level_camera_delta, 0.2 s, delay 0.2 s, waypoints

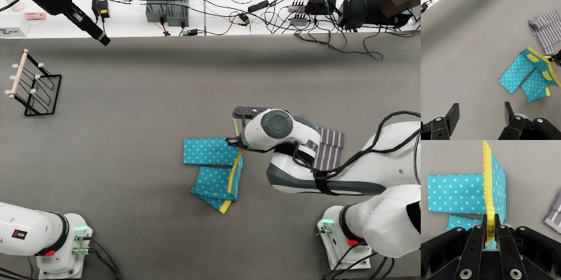R 118 845 341, -11 97 24, 99 10 3, 12. L -286 501 508, 35 93 8, 67 -19 -72, 63. Camera 1043, 1 92 39, 100 -1 0

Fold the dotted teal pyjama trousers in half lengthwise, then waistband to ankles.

R501498500500500500488 L500500500501499499499
